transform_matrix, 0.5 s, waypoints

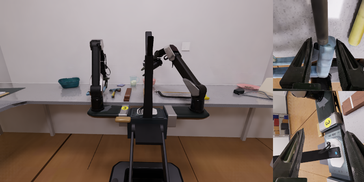R 273 20 210, -49 77 -41, 46 -17 -87, 53. L 257 358 84, -12 -9 -99, 7 -99 8, 30. Camera -787 40 389, 95 3 -31, 4 -100 0
right matrix: 0.741 0.462 -0.488 0.273 0.614 -0.169 0.771 0.020 0.274 -0.870 -0.409 0.210; gripper: 0.053
left matrix: 0.991 0.071 -0.116 0.257 0.061 -0.994 -0.090 0.358 -0.122 0.082 -0.989 0.084; gripper: 0.030

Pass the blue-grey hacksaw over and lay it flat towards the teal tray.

right matrix: 0.741 0.463 -0.487 0.273 0.613 -0.169 0.772 0.019 0.274 -0.870 -0.409 0.211; gripper: 0.054
left matrix: 0.973 -0.084 -0.214 0.247 -0.083 -0.996 0.014 0.380 -0.215 0.005 -0.977 0.039; gripper: 0.000
